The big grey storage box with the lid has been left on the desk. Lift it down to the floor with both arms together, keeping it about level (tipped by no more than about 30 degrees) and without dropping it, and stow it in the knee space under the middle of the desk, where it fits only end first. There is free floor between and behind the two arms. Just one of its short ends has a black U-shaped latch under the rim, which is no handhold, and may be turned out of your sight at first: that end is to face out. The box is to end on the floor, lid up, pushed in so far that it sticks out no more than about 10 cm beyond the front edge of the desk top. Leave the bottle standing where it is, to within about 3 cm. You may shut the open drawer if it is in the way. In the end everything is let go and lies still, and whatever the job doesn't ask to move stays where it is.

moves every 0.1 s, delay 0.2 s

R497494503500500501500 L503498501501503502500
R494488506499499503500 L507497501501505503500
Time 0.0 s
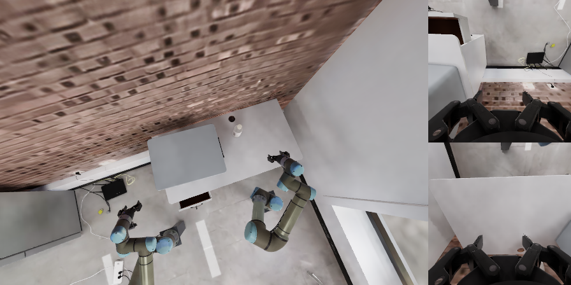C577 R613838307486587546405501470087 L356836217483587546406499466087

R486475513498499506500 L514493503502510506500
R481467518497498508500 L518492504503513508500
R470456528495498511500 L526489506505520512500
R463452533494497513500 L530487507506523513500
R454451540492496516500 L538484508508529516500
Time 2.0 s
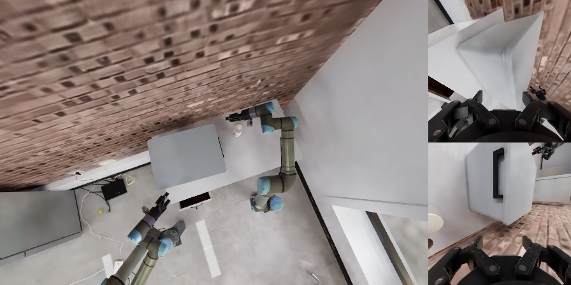C577 R520807363417555493447417483087 L425818232549550571511415552087

R467515508494498507500 L506499507509510505500
R477511506495499505500 L504499505507507504500
R490506503 L502499502503503502500
R495504501 L500500501
hold
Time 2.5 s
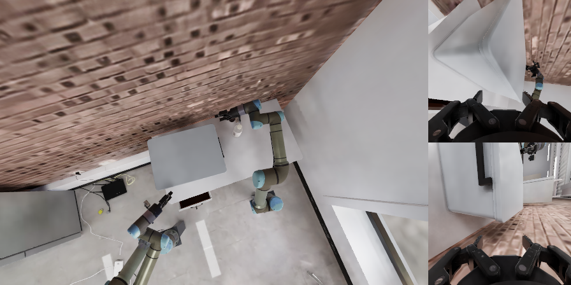C577 R502814368411543484458410492087 L430817235558544568528410534087

hold
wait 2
R493501499500499500500 L500499502
R487501498 L500499505
R474501495500497499500 L499500509
R466500493500496499500 L498500512
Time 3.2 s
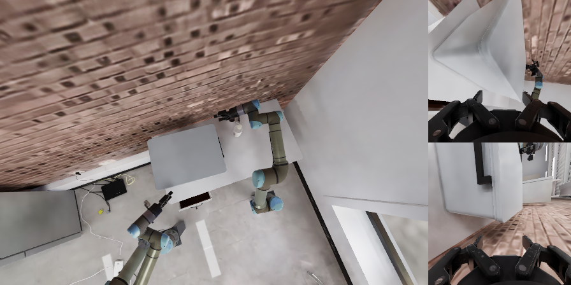C577 R500815367411542483459409493087 L430817236558544568529410534087

R454501490500494499500 L497500516
R448502489500494499500 L497500519
R452502486500494499500 L496500522
R460502484500495499500 L496500523
R481501482500497500500 L495500521
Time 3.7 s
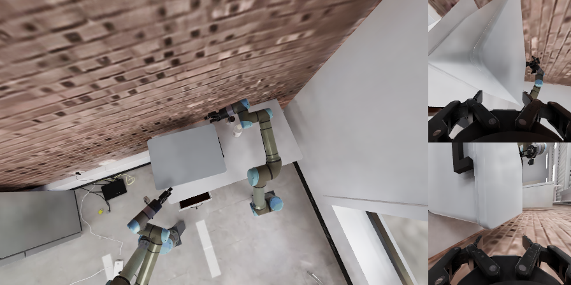C577 R482815363413543477458410489087 L429817243558544568529410534087

R495501481500498500500 L494500517
R510500481 L492499509500502500500
R513498481 L490499503
R519499477 L486500500500504500500
R522498473 L483501500500504500500
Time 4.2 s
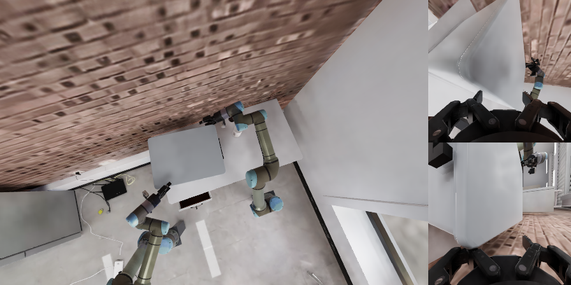C577 R476816355414544473458410488087 L426817250559544568529410533087

R529498463 L476500504500506500500
R532499455 L472500506500506500500
R535500445 L466500515500508500500
R535500442501501500500 L465501520500509500500
R534499439 L464501530500510500500
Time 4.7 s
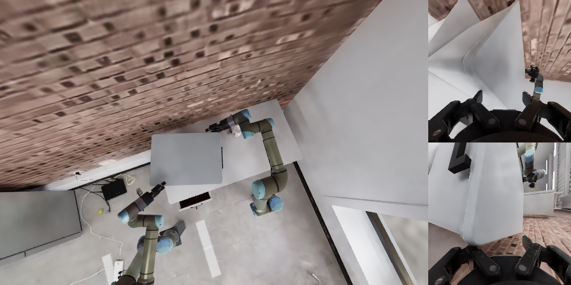C577 R488817339414543473458410488087 L416817252565544562532410531087

R531499438 L466501536500511500500
R527499435 L471500549500511500500
R525499435500501500500 L475500557500512500500
R521499438 L486501564500511500500
R518499442 L492501567500511500500
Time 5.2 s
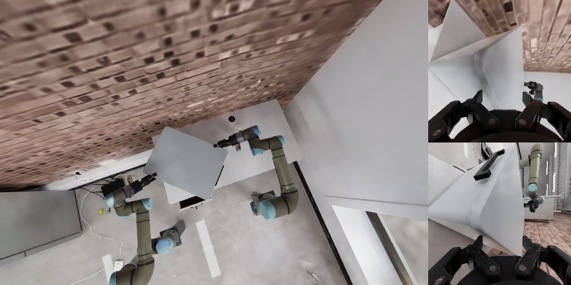C577 R502817311414544474458410488087 L401817268574544551536410525087

R514498448 L505502568500511500500
R513499451500501500500 L512501568500511500500
R511499457 L523502565499510500500
R510499459 L528501563499509500500
R509499464 L535502557500509500500
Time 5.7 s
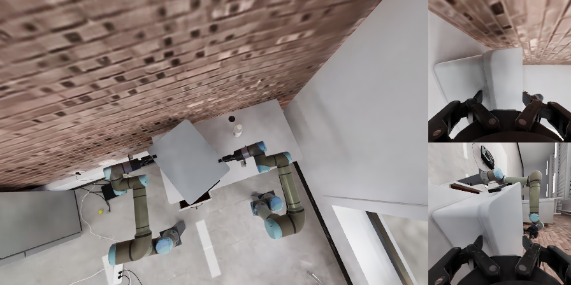C577 R510817286414544475458410488087 L400817299582544537540410518087

R509499466 L538502554500509500500
R507499473 L536502542500507500500
R506499478500501500500 L532502534499505500500
R504500486 L523501521499503500500
R503499489 L518501516499503500500
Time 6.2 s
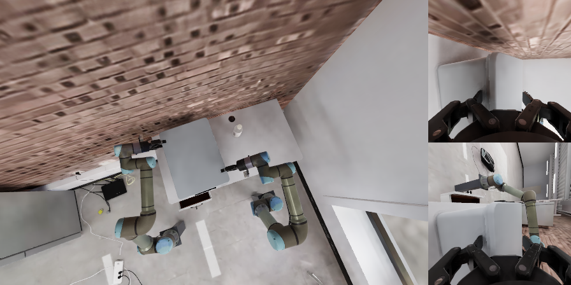C577 R514817270414544475458410489088 L415817323586544526542410513087

R507499500 L502501504
R512499507 L493501496
R519498525500500502500 L481500480501500497500
R522498536500500504500 L477497468502500496500
R520497552499500507460 L479495451502500493460
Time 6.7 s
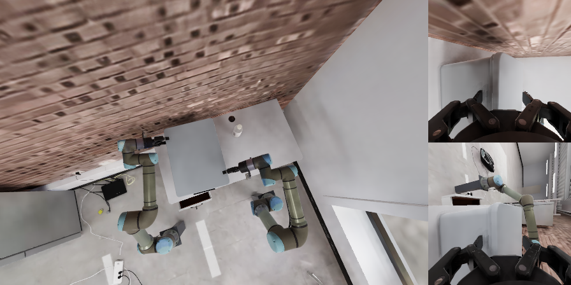C577 R517817269413543476458410489088 L418818327587544523542410512087

R515496560498500509460 L484494442502500492460
R508495567497500510460 L491493435503500490460
R505494568497500510474 L495493434504500490475
R501495561498500509490 L500494440503500490491
R500496553498501509500 L501495447502500491500
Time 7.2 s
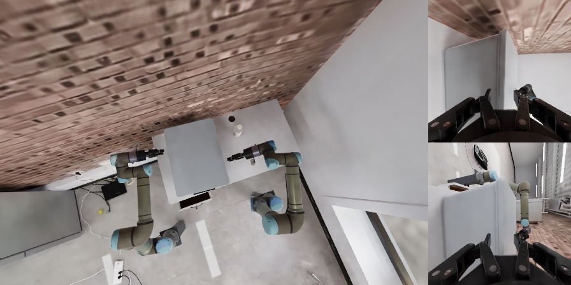C577 R524815294409532475469405492051 L410816303591532525531405509050

R498498537499501506500 L502496462501500494500
R499498527499500504500 L501497472501500496500
R499499513 L501498487
R500499506 L500499495
hold
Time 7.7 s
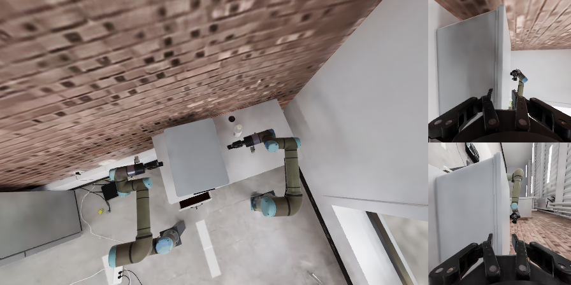C577 R524814314406522474479402495045 L411814284594521525520402506045

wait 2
R495502499 L504502502
R491504498500501501500 L507505504
R482509495 L515510508
R477510494500502500500 L519514511500502500500
R475510493 L522512510
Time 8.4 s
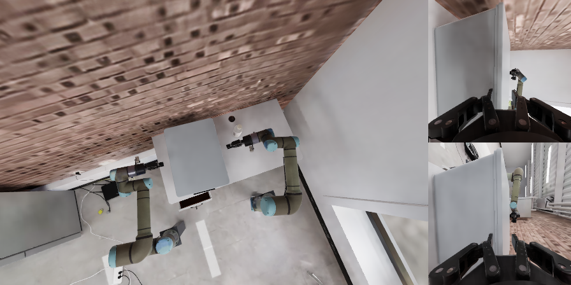C577 R522815314406521475480402495045 L412815284594521526520402505045

R477507493 L521509508
R482504494 L518505504
R485503495 L515506504
R492501497500500500482 L508504502499500500482
R496500498500500500482 L504503501499500500482
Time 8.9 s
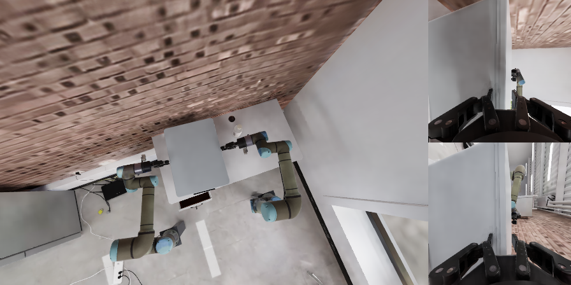C577 R512819312405521476480402495045 L421818288595520524520402505045

R499499499500500500482 L501502500500500500483
L501502500
L501501500
L502502500
R500500499500500500489 L502502500499500500489
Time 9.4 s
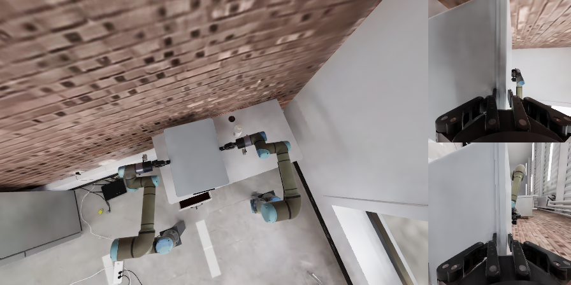C577 R510819311405521476479402495027 L422819288595520524520402505027

R500500499500500500489 L502502500499500500489
R500500499500500500490 L502502500499500500490
R501500499500500501494 L500501499
hold
hold
